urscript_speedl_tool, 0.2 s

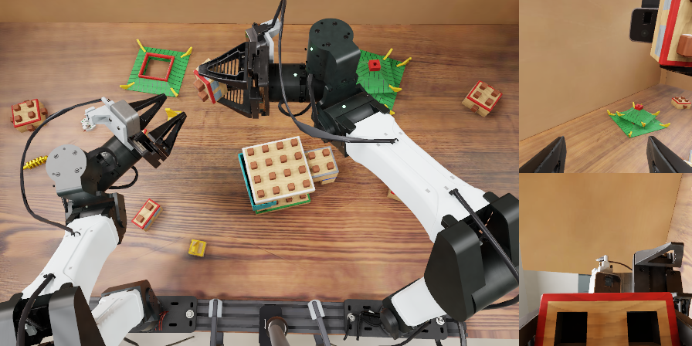R -78 490 339, -100 3 4, 4 100 8, 63. L -159 566 338, 71 -10 70, 70 -3 -71, 50. Camera 837, -1 93 36, 100 1 0

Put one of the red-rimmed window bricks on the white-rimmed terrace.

speedl(in_tool([0.054, 0.071, 0.035, 0.00, -0.02, 0.13]), a=5) # right
rq_move(193) # right
speedl(in_tool([0.000, 0.000, 0.000, 0.00, 0.00, 0.00]), a=5) # left
rq_move(122) # left
